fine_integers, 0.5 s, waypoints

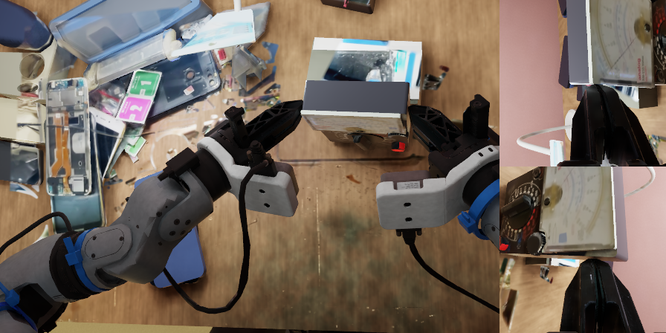R 306 -146 124, 69 59 -42, 53 -2 85, 0. L 313 -27 130, 66 -63 -41, -52 2 -86, 0. Camera 153 -194 712, 16 34 -93, 6 -94 -33
30583,-14559,12352,14075,19950,15179,0,31338,-2670,13024,-13423,20500,-15340,0

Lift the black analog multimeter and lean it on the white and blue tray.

31210,-13533,12378,14401,20708,15587,0,31530,-3418,13022,-14115,20944,-15155,0
